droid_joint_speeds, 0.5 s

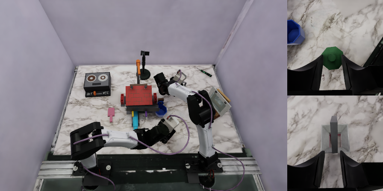R joints 27 125 92 -32 61 63, 483 -208 81, 57 -69 -45, -77 -63 -1, 34. L joints -75 97 51 14 -20 -12, 172 -111 99, 54 -68 -50, -78 -62 0, 41. Camera -158 45 954, 56 -2 -83, -2 -100 2

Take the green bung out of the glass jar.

[0.00, 0.00, -0.01, 0.01, 0.01, -0.01, 0.60, 0.00, 0.00, 0.00, 0.00, 0.00, 0.00, 0.52]
